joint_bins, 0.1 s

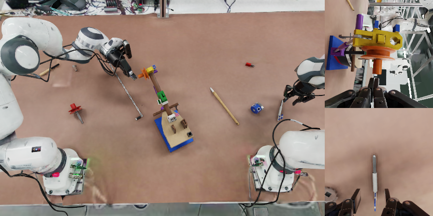R joints -12 -7 -13 -159 -3 137 1, 287 -657 89, -24 9 -97, -38 -93 1, 42. L joints 5 46 -25 -99 -50 81 49, 386 160 203, -75 -66 -2, 1 -4 100, 1. Camera -85 18 1042, 34 0 -94, -1 -100 -1

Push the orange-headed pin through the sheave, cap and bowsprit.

128 128 128 128 128 128 128 125 128 128 128 128 128 128 128 0
